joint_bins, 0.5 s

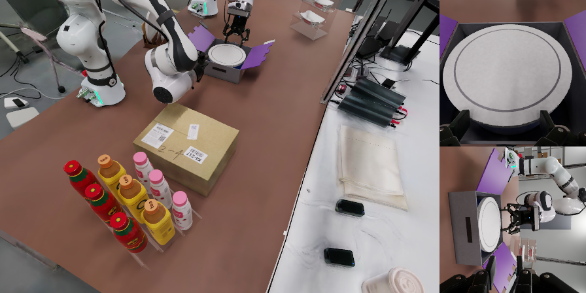R joints 21 9 -28 -140 77 91 121, 422 -313 231, -9 97 -20, -1 20 98, 30. L joints 24 47 -67 -142 -22 191 85, 392 78 91, 6 -71 -71, -100 -8 -1, 85. Camera 846 -1122 841, -22 55 -80, 90 44 6

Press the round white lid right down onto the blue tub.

128 128 128 128 128 128 128 89 117 114 125 138 121 118 116 255
